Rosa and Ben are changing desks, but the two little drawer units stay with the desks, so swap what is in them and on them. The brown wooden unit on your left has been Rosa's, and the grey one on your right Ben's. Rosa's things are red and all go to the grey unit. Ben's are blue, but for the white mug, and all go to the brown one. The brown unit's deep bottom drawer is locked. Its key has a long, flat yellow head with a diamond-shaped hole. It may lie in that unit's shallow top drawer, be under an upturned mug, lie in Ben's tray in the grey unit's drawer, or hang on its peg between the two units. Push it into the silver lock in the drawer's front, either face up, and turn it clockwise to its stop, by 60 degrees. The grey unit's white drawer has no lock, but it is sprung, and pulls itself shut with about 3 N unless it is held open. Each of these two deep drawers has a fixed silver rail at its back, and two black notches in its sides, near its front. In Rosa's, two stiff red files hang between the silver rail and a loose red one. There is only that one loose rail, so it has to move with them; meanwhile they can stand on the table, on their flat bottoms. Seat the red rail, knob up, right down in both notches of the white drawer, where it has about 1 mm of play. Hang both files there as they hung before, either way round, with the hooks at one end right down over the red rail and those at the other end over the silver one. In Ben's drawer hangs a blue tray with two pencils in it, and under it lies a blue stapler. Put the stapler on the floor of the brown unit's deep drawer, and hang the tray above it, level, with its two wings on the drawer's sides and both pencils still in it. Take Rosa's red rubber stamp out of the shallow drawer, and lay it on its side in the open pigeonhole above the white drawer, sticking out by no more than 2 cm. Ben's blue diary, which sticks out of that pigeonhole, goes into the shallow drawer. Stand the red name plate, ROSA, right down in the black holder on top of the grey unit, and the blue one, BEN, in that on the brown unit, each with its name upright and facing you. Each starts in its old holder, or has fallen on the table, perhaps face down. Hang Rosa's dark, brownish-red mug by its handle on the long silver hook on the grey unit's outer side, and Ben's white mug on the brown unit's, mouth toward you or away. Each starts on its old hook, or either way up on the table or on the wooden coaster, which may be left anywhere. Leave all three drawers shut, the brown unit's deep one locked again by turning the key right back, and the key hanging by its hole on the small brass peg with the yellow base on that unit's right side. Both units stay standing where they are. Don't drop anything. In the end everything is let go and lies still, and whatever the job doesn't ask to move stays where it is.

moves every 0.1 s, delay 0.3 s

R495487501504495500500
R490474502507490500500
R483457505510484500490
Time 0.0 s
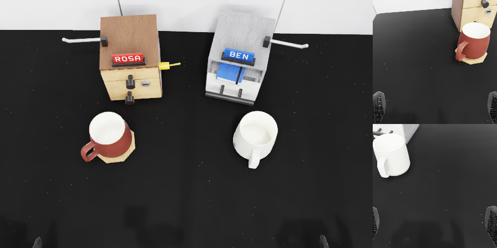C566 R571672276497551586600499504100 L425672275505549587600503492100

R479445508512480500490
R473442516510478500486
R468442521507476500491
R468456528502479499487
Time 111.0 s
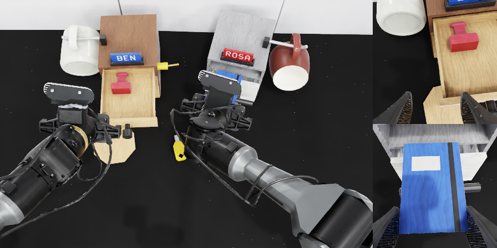C566 R520694351520571567595502469058 L453680338503573568600503493046

R501497497 L515499515506499498500
R501498498 L513500512505499499500
L512501511505500499500
L512501510504500499500
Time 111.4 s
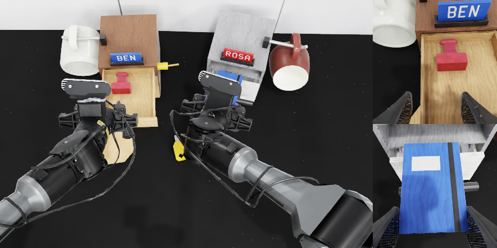C566 R520693350521571567595502468058 L459682344500569573600501499046

L511501510504500499500
L511501510504500499500
L511501510504500499500
L509499508503501500500
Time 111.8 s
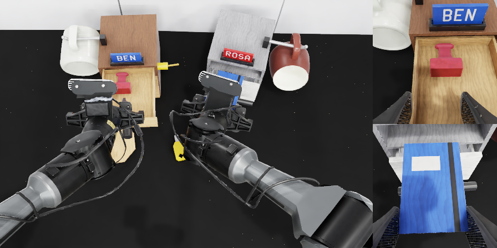C566 R520693350522571567595502468058 L461684346499567575600500502046

L508497506503502500500
L507496504503502500500
L506495504502502500500
L506496504
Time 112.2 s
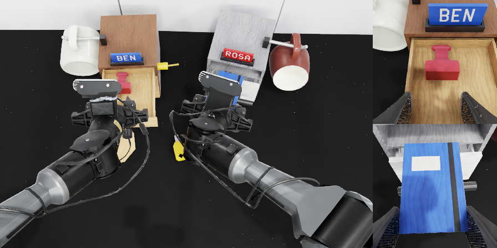C566 R520693350522571567595502468058 L462686348498566575600499504046

L505496504
L504498502
L503499501
L502499501
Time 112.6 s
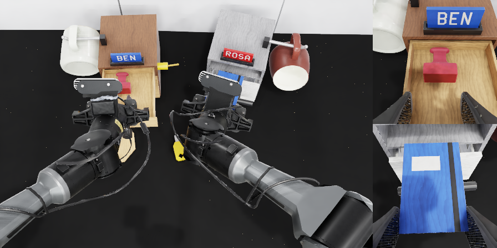C566 R520693350522571567595502468058 L463685348498565576600499503046

hold
hold
hold
hold
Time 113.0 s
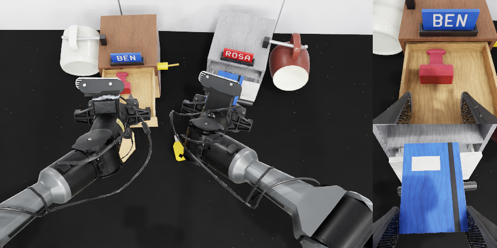C566 R520693350522571567595502468058 L464685349499564577600499502046

L499506507
L498510512501499500500
L498510512
L497509512
L497507511
L497506509
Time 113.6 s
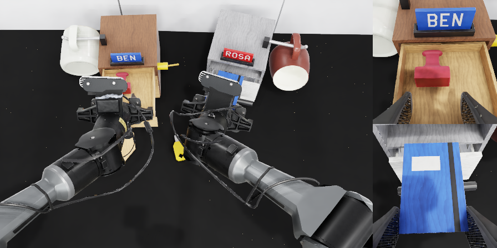C566 R520693350522571567595502468058 L465687351500564577600500501046

L497506508
L496505508
L496505509
L497504507
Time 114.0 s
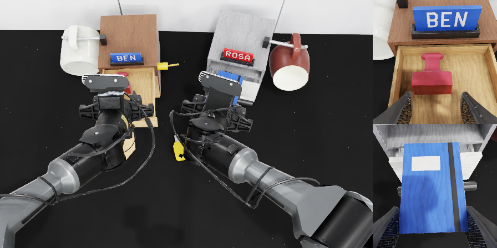C566 R520693350522571567595502468058 L465689354500564577600500501046

L497504507
L497506507
L497506505
L497503503
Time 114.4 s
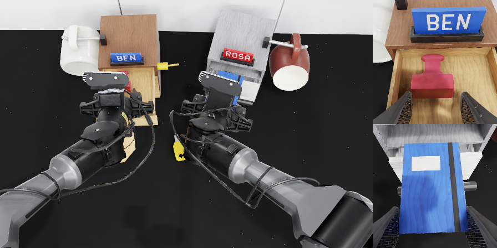C566 R520693350522571567595502468058 L465690356499563577600500501046

L497500502
L497500501
L497500501
L497500501
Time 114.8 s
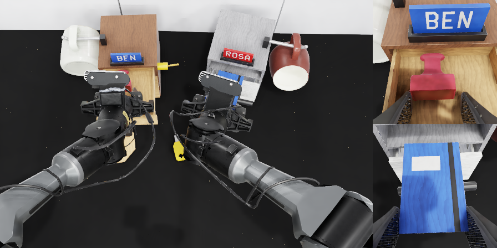C566 R520693350522571567595502468058 L465692357500564577600500501046

L497500501500498500495
L498500501500499500495
L498500500500499500490
L499500500500499500490
L499500500500499500490
L499500500500500500495
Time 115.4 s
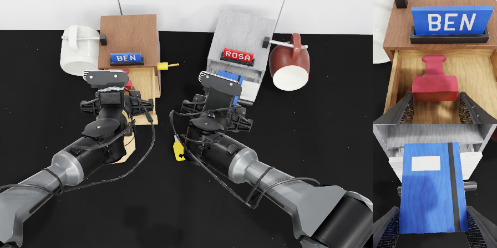C566 R520693350522571567595502468058 L464692357499564577600499502041

L500500500500500500495
L500500500500500500495
L500500500500500500505
hold
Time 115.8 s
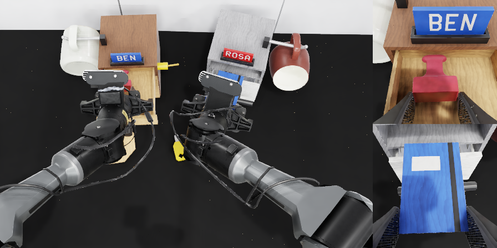C566 R520693350522571567595502468058 L464692357499564577600499502040

hold
R510495494496497499500 L501492496
R521491488491494498500 L502485491
R528487480488490499500 L505478490500501500500
R532486477488488500500 L509474491501501500500
R532486476488487501500 L512473492501502500500
R530487476491486502500 L521481489501503499500
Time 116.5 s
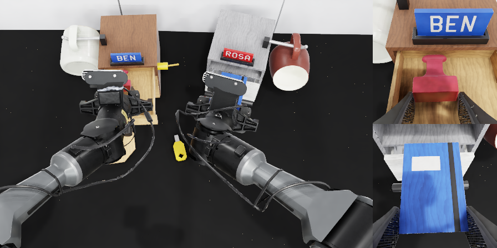C566 R524690347520574564596499471058 L464690357499564577600499502040

R529488476492486503500 L532483487503505498500
R529489476493486504500 L538488485503506499500
R520492483495489504500 L529493488502504499500
R520492483497490504500 L529496490502504500500
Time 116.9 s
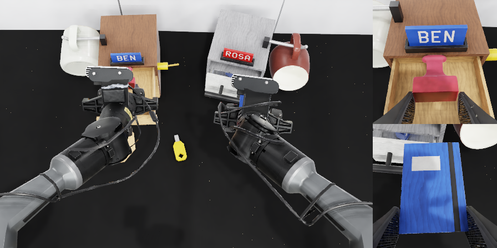C566 R536685339513581557599495484058 L469684354501563578600499500041

R523492481499490504500 L532499491502504500500
R528491478499489505500 L537499491503505500500
R520492484500491504500 L529499492503504500500
R520493484502492504500 L529501496503505500500
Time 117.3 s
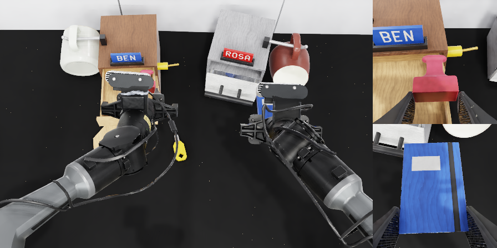C566 R545682332505585552600497495058 L480682351506561579600498494041

R523494483503492504500 L532503499503505500500
R529493480504492504500 L538504500503506500500
R520493486504493504500 L531503499502505500500
R520494486506494503500 L532504501502505500500
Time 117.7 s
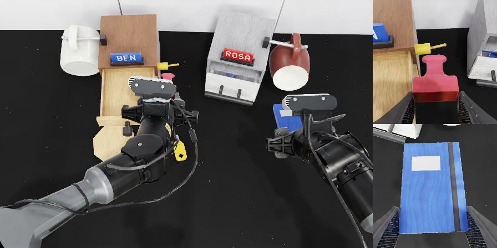C566 R555679325497586551600500504058 L490682349511558580599498488041

R524494484508496502500 L535506503503505500500
R530495480509496502500 L540508504504506500500
R520495487508497502500 L531506502503505500500
R515495492508498501500 L530506503503506499500
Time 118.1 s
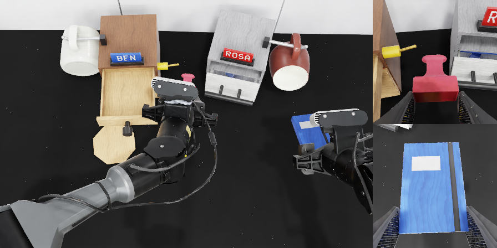C566 R564678317492584553599503511058 L501684350515557581599498483041

R511496494507500501500 L529505505502505499500
R513496494507502500500 L531505505502506499500
R510496496506501500500 L528505503502505499500
R508496498505501500500 L522504501502505500500
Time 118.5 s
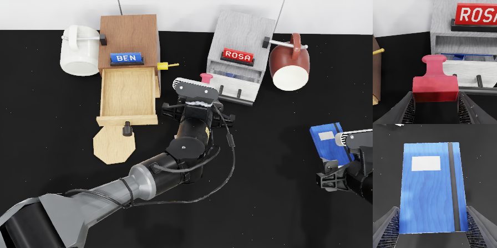C566 R572677312490581558599503514058 L510688352518554582598499479041

R504497501504501501500 L519502501502504500500
R500497502503501501500 L516501501502504500500
R499498503 L514500500501504500500
R499497504 L513500500501504500500
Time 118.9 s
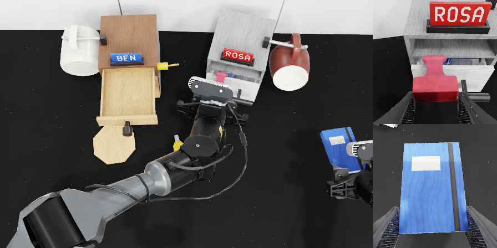C566 R576677309491578562599501513058 L517690354522553582597499475041

R500497504 L513500500501503500500
R500497504 L513501499501503500500
R500497504 L512501499501503500500
R500497504 L510500498
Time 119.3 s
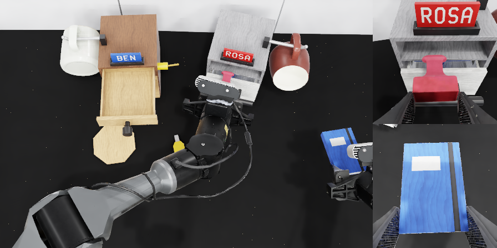C566 R576677309492578563599501513058 L521691356524552582596499473041

R500498503 L507498497
R500499502 L505497497
L505497497
L505497497
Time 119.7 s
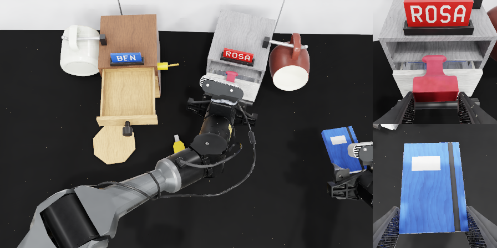C566 R576676309492577564599500512058 L523692356525552582596499472041

L505497497
L504497497
L503498498
L501498499
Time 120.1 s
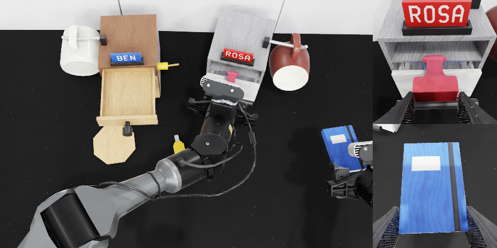C566 R576676310491576564599501512058 L523692356525552582596499471041

hold
hold
hold
L500499508
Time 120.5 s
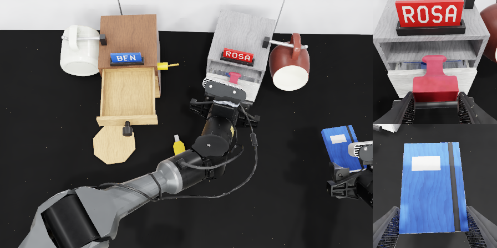C566 R576676310491576564599501512058 L524692356526551582595499470041

L501498517
L502499523500499500500
L501504524
L499507516
L499508514
L500507513
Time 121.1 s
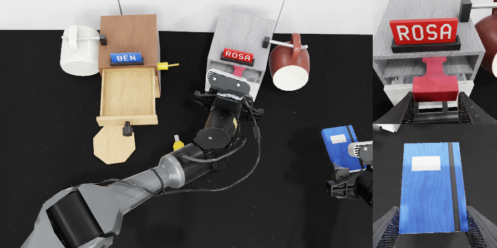C566 R576676310491576564599501512058 L526690360527549583595500469041

L501506513
L498506510
L498506509
L498505509
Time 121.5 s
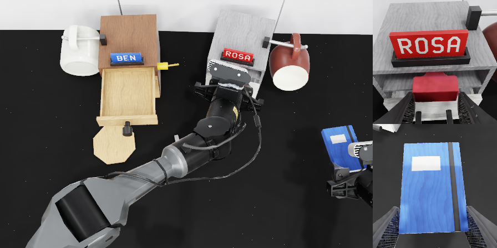C566 R576676310491576564599501512058 L527690365527550583595500469041

L498505510499498499500
L497506509
L497506509
L498507508
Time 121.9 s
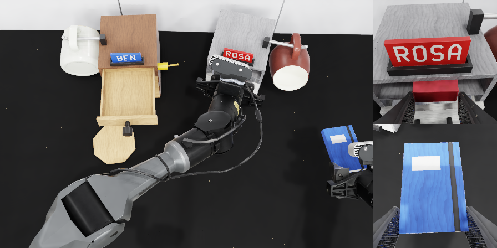C566 R576676310491576564599501512058 L528691367527550582595500469041

L497507506
L497507504
L496506503
L496506502
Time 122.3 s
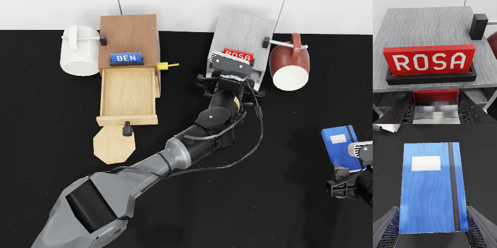C566 R576676310491576564599501512058 L528691370527549583595500469041

L496505502498498500514
L496506502498498500508
L496505502
L497504501
